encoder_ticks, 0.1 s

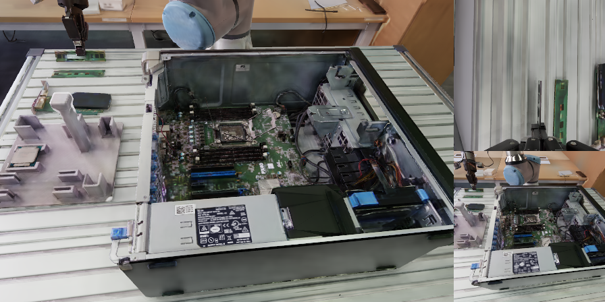R joints -39 -78 129 -117 -64 -44, -12 -414 28, 57 0 -82, 82 0 57, 3. Camera 741 -125 493, -62 13 -78, 12 99 7
1605,1159,3516,715,1321,1543,3

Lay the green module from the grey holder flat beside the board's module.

1605,1162,3518,712,1321,1543,18
